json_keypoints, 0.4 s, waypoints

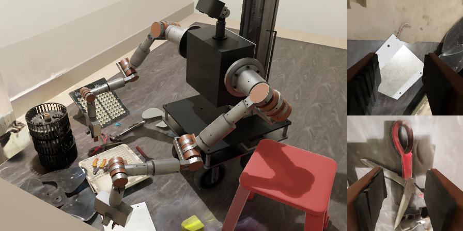R 607 -466 108, 4 0 -100, 4 -100 0, 32. L 761 294 257, 16 -23 -96, 58 -76 28, 35. Base. Camera 948 1195 1386, -39 -73 -56, -88 47 0
{"right": {"points": [602.4, -465.9, 228.1, 606.4, -439.6, 108.2, 608.4, -492.0, 108.3]}, "left": {"points": [741.1, 321.0, 371.7, 777.0, 272.6, 264.3, 744.7, 314.8, 248.8]}, "base": [0.0, 0.0, 0.000]}

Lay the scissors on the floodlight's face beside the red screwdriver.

{"right": {"points": [600.4, -473.3, 207.8, 603.2, -447.2, 87.9, 605.0, -499.4, 87.9]}, "left": {"points": [741.0, 321.0, 371.6, 776.6, 272.7, 264.2, 744.5, 314.6, 248.7]}}
